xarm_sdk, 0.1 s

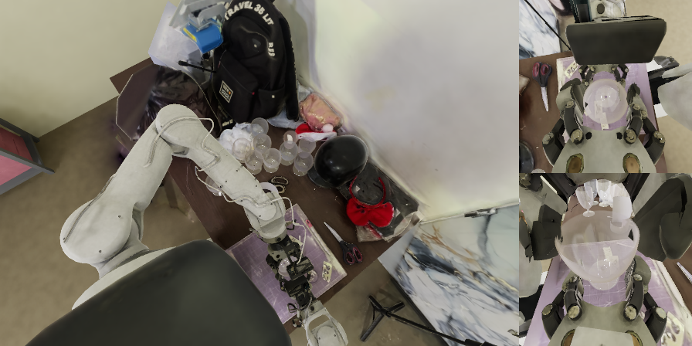R 262 -74 100, 25 93 -26, 97 -26 0, 75. L 252 -92 159, -19 -71 -67, -97 26 0, 77. Camera 206 0 997, 22 24 -95, 74 -67 0
right.set_servo_cartesian([262.0, -74.1, 100.0, -179.1, -75.0, 74.0])
right.set_gripper_position(529)
left.set_servo_cartesian([252.5, -91.6, 159.2, 179.6, -47.6, -104.7])
left.set_gripper_position(542)

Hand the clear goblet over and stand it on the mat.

right.set_servo_cartesian([262.4, -73.9, 101.1, -179.6, -75.1, 74.4])
right.set_gripper_position(485)
left.set_servo_cartesian([252.5, -91.4, 159.1, 179.8, -47.6, -104.9])
left.set_gripper_position(516)
